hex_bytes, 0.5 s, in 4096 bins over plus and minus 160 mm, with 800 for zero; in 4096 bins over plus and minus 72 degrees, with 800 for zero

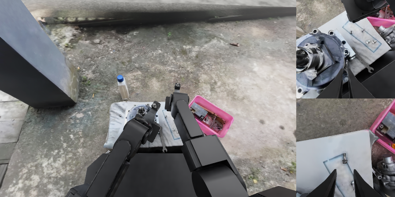R 140 648 312, 3 97 23, 99 0 -14, 29. L 13 543 181, 27 86 42, 85 0 -53, 9. Base. Camera 934, 0 87 50, 100 -1 0

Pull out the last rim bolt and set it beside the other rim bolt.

800800800800800800B5C8617D87C180781D807FFF800800800
